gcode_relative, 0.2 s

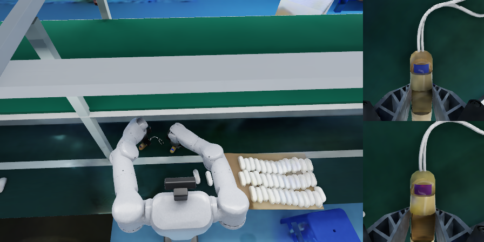R 521 22 32, 13 6 -99, -52 -85 -12, 22. L 547 237 35, 7 0 -100, -73 -68 -5, 21. Camera -173 9 1390, 55 -3 -83, -4 -100 0

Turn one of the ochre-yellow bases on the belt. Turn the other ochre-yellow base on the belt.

T1 G91 G1 X1.4 Y2.5 Z-1.2 A0.9 B0.0 C-7.0 S12.0
T2 G91 G1 X1.8 Y4.1 Z-1.0 A0.4 B-0.1 C-6.2 S14.3
